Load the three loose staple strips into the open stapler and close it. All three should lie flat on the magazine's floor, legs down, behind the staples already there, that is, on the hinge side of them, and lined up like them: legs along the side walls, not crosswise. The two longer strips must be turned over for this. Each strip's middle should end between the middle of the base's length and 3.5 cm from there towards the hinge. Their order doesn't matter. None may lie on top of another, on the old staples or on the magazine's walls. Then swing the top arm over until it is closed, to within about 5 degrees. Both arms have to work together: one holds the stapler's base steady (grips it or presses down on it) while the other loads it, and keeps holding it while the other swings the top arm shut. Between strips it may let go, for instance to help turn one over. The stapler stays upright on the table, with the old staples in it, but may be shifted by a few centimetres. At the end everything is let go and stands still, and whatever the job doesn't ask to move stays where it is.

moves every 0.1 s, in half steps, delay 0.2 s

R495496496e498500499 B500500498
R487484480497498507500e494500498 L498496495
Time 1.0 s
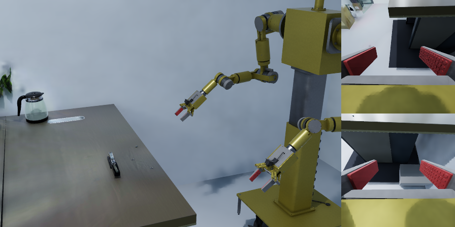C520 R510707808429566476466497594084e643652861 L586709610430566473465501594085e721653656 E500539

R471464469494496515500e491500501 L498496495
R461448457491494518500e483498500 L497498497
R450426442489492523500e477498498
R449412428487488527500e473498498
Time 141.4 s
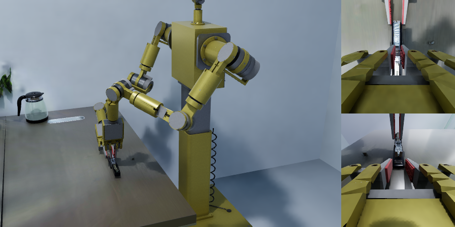C520 R425712691527540412404500471028e446650825 L432704674492595529596499529011e508639624 E500539

L496502499
hold
hold
hold
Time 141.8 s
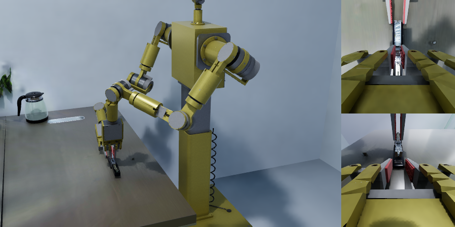C520 R425712691527540412404500471028e446650825 L431704674492595529596499529011e508639624 E500539

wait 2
L499502502
L499502504
hold
L499500504
L499502504
L499502504
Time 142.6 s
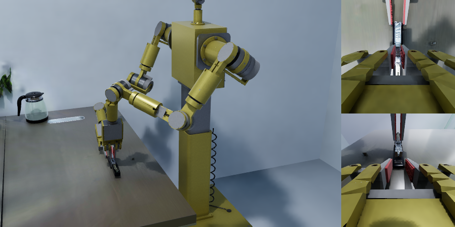C520 R425712691527540412404500471028e446650825 L431704674492595529596499529011e507639625 E500539

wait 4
L500502500
L500504500
L500506500
L500504500
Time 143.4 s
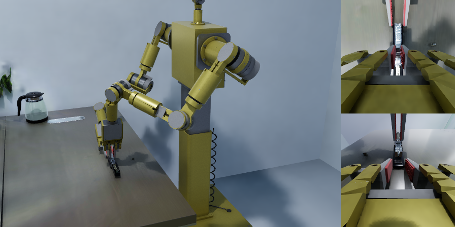C520 R425712691527540412404500471028e446650825 L431704675492595530596499529011e507639625 E500539

hold
hold
hold
hold
hold
L502502501
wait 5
L502500501
hold
hold
hold
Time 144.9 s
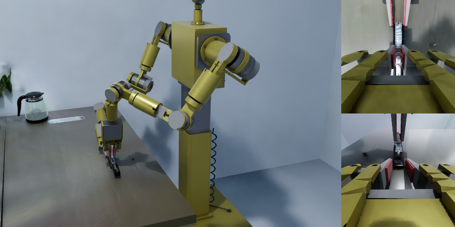C520 R425712691527540412404500471028e446650825 L430704675491595529596500530011e507639625 E500539

hold
hold
L502500501
hold
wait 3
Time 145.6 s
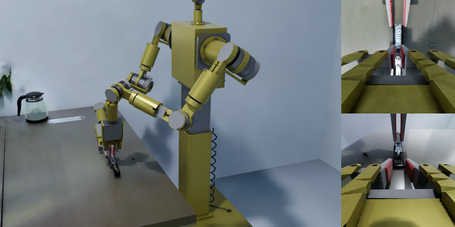C520 R425712691527540412404500471028e446650825 L430704675491595530596500529011e507639625 E500539

L500504500
L502506501
L503504499
hold
hold
hold
hold
L500502500
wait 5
L499504497
L499504497
hold
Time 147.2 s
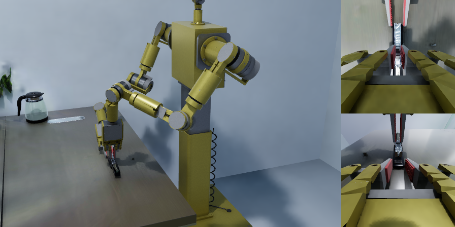C520 R425712691527540412404500471028e446650825 L431705675491595530596500529011e508639625 E500539

hold
hold
hold
L501500498
L501498496
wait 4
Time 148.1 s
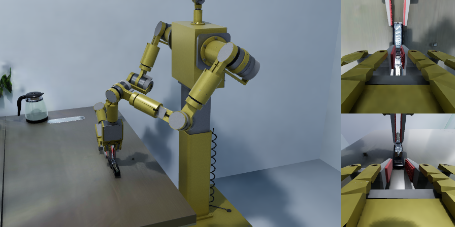C520 R425712691527540412404500471028e446650825 L431705675491595530596500529011e508639625 E500539

L500500500500498500512
L500500500500498500512
L500502500500500500510
hold
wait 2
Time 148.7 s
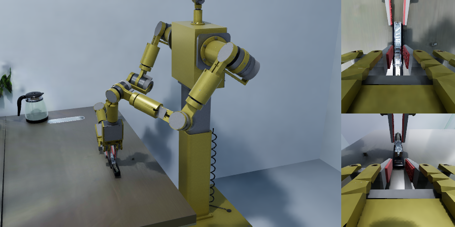C520 R425712691527540412404500471028e446650825 L431705675491595530596500529021e508640625 E500539

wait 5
L503492499504500501500
L503484497507500503500
L507490494511500504500
L508498495516500504500
L508502495516500504500
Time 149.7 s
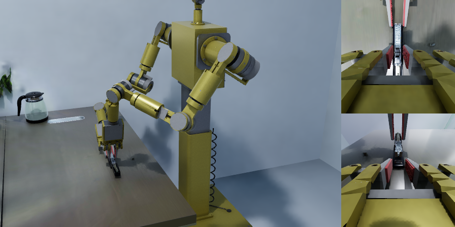C520 R425712691527540412404500471028e446650825 L431703674490594533596500530021e510641623 E500539

L507502494511500504500
L507502494511500504500
L506502496512500502500
L507502494510500502500
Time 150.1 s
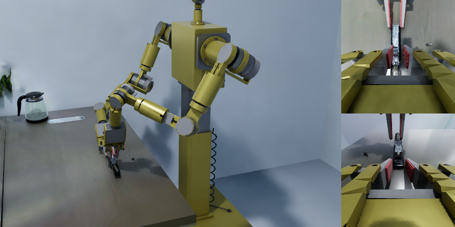C520 R425712692527540412404500471028e446650825 L433703674487589543596500529021e515644619 E500539

L504500495509500503500
L503502497508500503500
L505502498508500503500
L503500497506500502500
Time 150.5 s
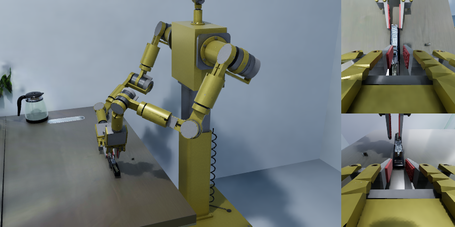C520 R425712692527540412404500471028e446650825 L434703673485586549596500529021e519646617 E500539

L503502497506500500505
L503502497506500500505
L506502496506500502500
L505500498508500503500
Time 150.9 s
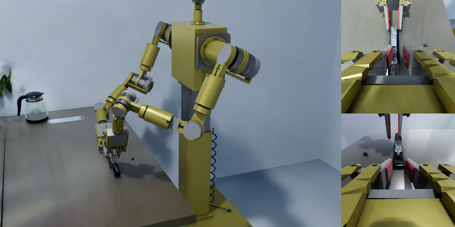C520 R425712692527540412404500471028e446650825 L434703673484583554596500529023e521647616 E500539

L503500497508500503500
L503500497508500503500
L505502498508500501500
L503502497508500501500
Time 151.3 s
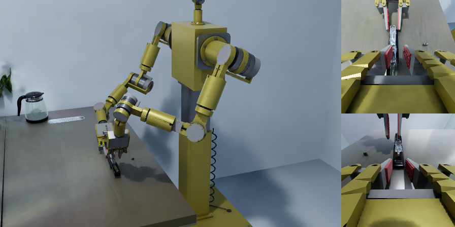C520 R425712692527540412404500471028e446650825 L435703672483580558596500529025e524648615 E500539

hold
hold
hold
hold
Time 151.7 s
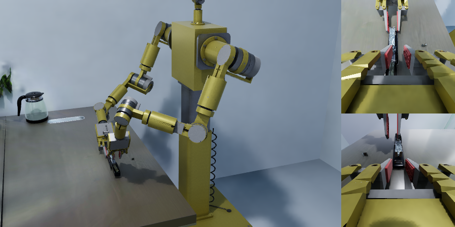C520 R425712692527540412404500471028e446650825 L436703672482577562596500528025e526649614 E500539

hold
L502502501
L499502502
L499504504
L500504504
hold
L499502504
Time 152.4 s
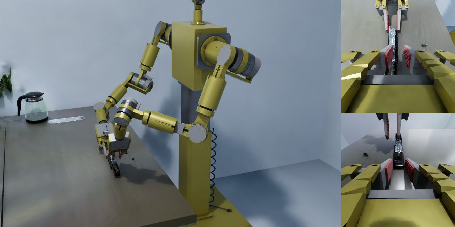C520 R425712692527540412404500471028e446650825 L436704672482577562596499529025e526649614 E500539

L499502504
L500504504
L499504504
L499504504
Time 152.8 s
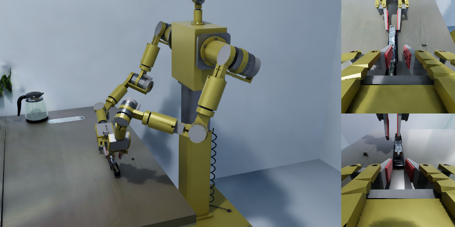C520 R425712692527540412404500471028e446650825 L436704672482577561596499529025e526649615 E500539

L499504504
L500504504
L500504504
L499504504
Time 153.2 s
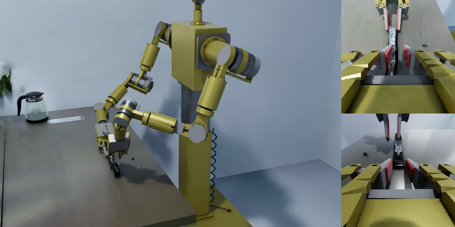C520 R425712692527540412404500471028e446650825 L435705672482577561596499529025e526649615 E500539

L499504504
L499506504
L499504504
L500504504
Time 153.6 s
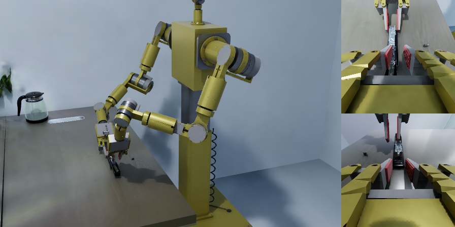C520 R425712692527540412404500471028e446650825 L435705673482577561596499529025e526649615 E500539

L500504504
L499504504
L499504502
L500500500
